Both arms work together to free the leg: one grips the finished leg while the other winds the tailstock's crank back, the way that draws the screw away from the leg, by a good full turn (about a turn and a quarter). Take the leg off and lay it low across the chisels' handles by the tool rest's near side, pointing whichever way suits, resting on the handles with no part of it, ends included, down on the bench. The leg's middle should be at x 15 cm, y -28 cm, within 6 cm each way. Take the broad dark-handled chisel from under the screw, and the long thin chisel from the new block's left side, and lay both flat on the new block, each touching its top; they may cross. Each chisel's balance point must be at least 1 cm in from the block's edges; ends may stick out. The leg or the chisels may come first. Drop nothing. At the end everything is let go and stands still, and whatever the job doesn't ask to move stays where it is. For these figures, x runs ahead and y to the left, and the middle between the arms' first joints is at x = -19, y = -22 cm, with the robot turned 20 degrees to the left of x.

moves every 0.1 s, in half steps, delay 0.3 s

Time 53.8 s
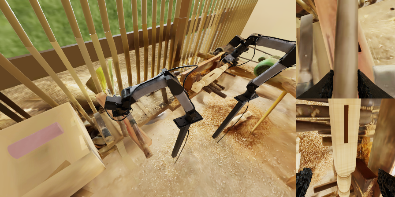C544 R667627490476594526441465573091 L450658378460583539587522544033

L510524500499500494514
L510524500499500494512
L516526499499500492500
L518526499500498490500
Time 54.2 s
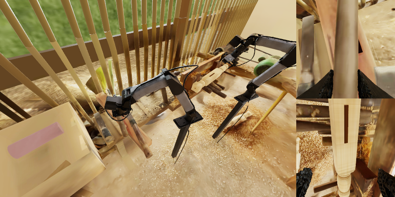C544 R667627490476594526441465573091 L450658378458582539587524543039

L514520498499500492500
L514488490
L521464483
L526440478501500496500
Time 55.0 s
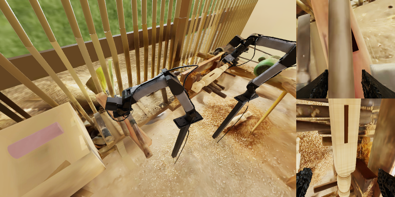C544 R667627490476594526441465573091 L452658377461583539588522542045

L568396459504480501510
L574400458504476499515
L580410459507472497510
L563448474508478491505
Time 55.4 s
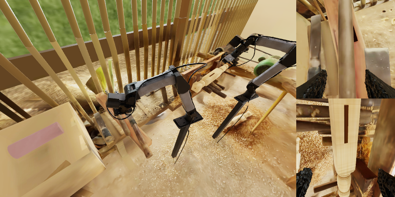C544 R667627490476594526441465573091 L457645372456582537585524546057

L544480489508486489500
L526504500508492487500
L520508501506494487500
L518506501506494489500
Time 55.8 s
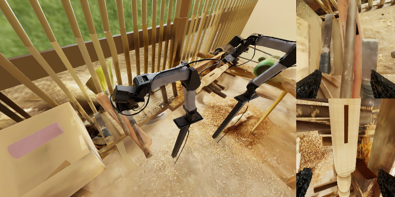C544 R667627490476593526441465573091 L465630366450580533579528554069

L516506501506494491500
L512502498505494493500
L509502497503496494500
L505500497
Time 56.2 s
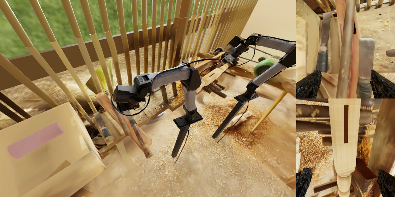C544 R667627490476593526441465573091 L466631366451581533579525555069

hold
hold
L496496497
L496496497
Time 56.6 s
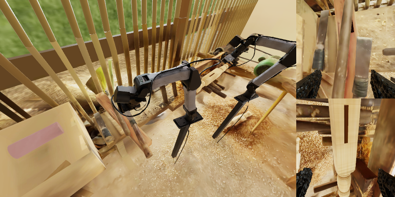C544 R667627490476593526441465573091 L468631366453582534579522557069

L496496497
L496496499
L496496499
L496496499
L496496499
L496496499
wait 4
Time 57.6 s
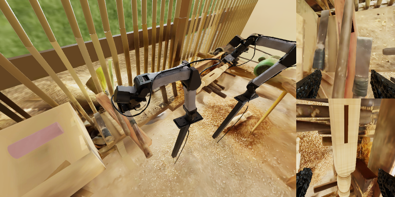C544 R667627490476593526441465573091 L468631366453582534579522558069

hold
hold
hold
hold
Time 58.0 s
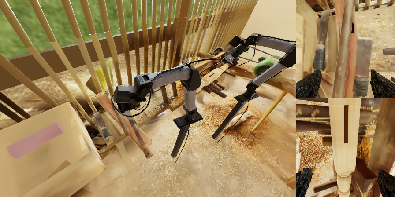C544 R667627490476593526441465573091 L468631366453582533579522558069

hold
hold
hold
hold
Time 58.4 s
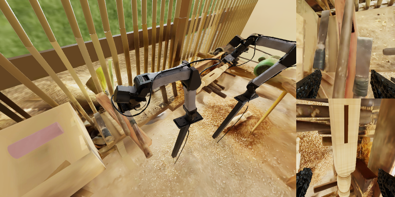C544 R667627490476593526441465573091 L468631366453582533579522558069

done
